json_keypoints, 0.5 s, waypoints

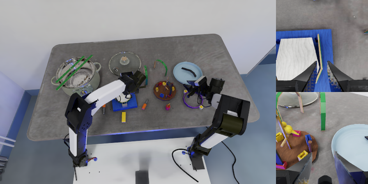R 378 -315 93, 72 54 -44, 60 -80 -1, 32. L 363 25 89, 46 5 -89, 8 -100 -1, 15. Camera -118 -3 891, 50 -2 -87, -7 -100 -2
{"right": {"points": [291.4, -379.7, 144.9, 362.4, -294.3, 92.9, 393.1, -335.7, 92.3]}, "left": {"points": [307.9, 19.9, 195.9, 364.2, 7.7, 89.2, 361.2, 42.9, 89.5]}}

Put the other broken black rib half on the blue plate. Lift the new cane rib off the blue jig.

{"right": {"points": [232.7, -310.2, 167.9, 309.7, -232.1, 112.8, 336.9, -276.7, 112.3]}, "left": {"points": [322.4, 17.6, 180.3, 384.0, 7.8, 76.3, 380.2, 41.4, 76.4]}}
